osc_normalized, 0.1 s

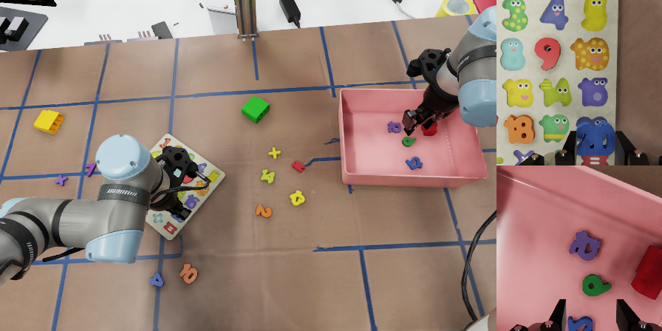R 589 -419 80, -3 3 -100, 29 -96 -4, 47. L 418 196 52, 2 -1 -100, -63 -78 0, 38. Camera 186 -21 808, 41 4 -91, -4 -100 -6

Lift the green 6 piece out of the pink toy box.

[0.000, 0.002, -0.010, 0.006, 0.003, -0.005, -0.07, 0.001, 0.000, -0.006, 0.000, 0.000, 0.000, 1.00]
